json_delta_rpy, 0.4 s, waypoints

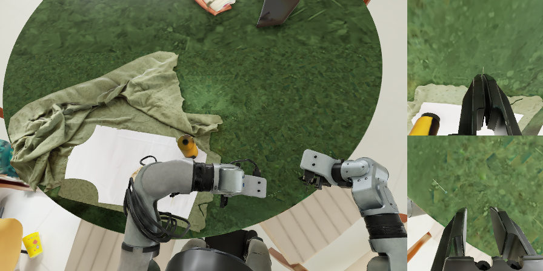R 316 -186 70, 8 49 -87, 98 -20 -2, 26. L 236 9 46, -1 -3 -100, -100 -7 1, 1. Camera 150 10 712, 33 16 -93, 20 -98 -9

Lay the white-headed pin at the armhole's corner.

{"right": {"position": {"x": 0.0, "y": -0.2, "z": -0.1}}, "left": {"position": {"x": -14.0, "y": 157.7, "z": 19.5}, "rotation": {"roll": -12.7, "pitch": 1.8, "yaw": -5.6}, "grip": 0.00}}
